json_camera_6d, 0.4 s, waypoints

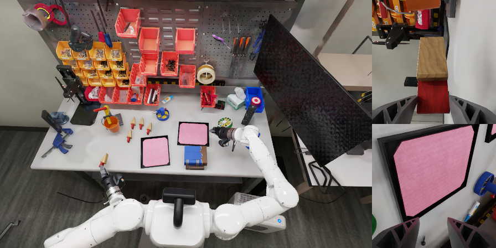R 170 44 1257, -57 -4 82, -75 -39 -54, 27. L -509 262 1184, -55 -70 46, 2 54 84, 30. Camera 1198, 1 -54 -84
{"right": {"position": [0.170, 0.044, 1.257], "rotation": [-0.341, 0.921, -0.186, -0.749, -0.386, -0.539], "gripper": 0.027}, "left": {"position": [-0.509, 0.262, 1.184], "rotation": [0.833, -0.475, 0.283, 0.020, 0.538, 0.843], "gripper": 0.030}}

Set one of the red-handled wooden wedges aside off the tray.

{"right": {"position": [0.170, 0.044, 1.257], "rotation": [-0.346, 0.919, -0.188, -0.746, -0.391, -0.539], "gripper": 0.028}, "left": {"position": [-0.509, 0.273, 1.188], "rotation": [0.813, -0.486, 0.321, -0.006, 0.543, 0.839], "gripper": 0.000}}
